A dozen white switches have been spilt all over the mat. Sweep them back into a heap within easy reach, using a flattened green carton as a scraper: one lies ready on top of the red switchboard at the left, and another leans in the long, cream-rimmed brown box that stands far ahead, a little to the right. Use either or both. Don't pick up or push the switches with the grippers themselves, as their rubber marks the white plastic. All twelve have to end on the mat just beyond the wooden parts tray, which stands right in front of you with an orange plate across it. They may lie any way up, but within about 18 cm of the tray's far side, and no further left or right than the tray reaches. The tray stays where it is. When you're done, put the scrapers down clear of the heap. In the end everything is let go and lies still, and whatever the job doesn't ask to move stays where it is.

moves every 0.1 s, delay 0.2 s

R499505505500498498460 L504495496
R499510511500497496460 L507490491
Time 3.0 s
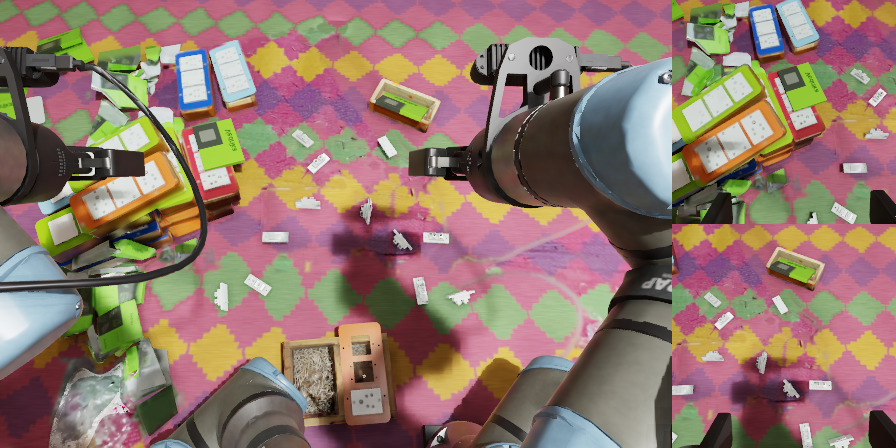C567 R536612315499588548600503497088 L426611317499587550600502500087

R497524526500492491460 L512483485
R496534536500489488462 L513481482
R494546548499485484478 L515479481
R494550553499484482487 L515479481
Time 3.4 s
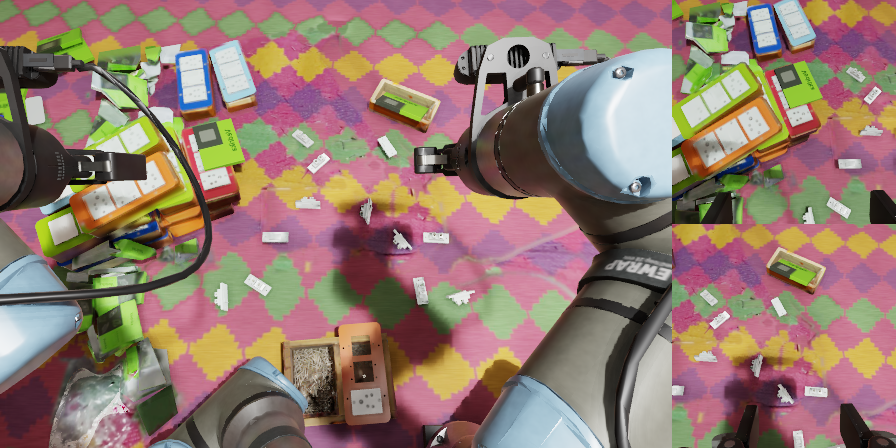C567 R535619322503588548600494506047 L430607312499587550600501500087

R493554557499483481500 L514481484
R493554557500482481500 L512484486
R493553557500482481500 L506491492
R494553557500482481500 L503495496
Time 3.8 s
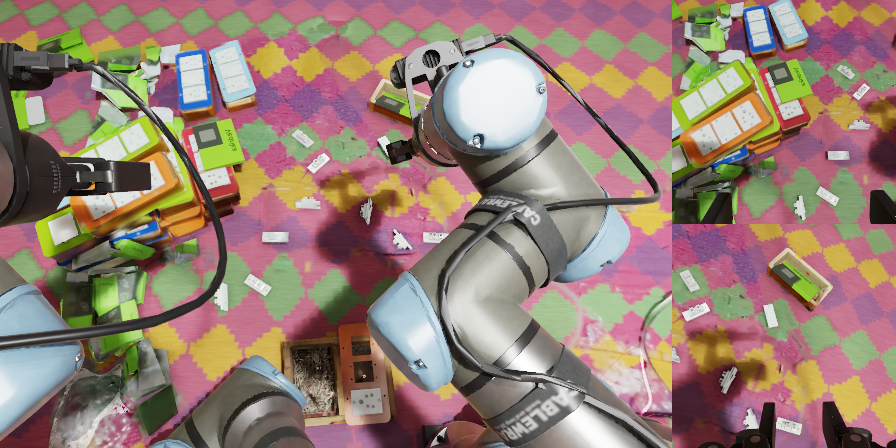C567 R533637342512586549592472526034 L435601306499587550600501500087

R494553556499483481500
R494554556499483481500
R494553556499483481500
R494552556500483481500
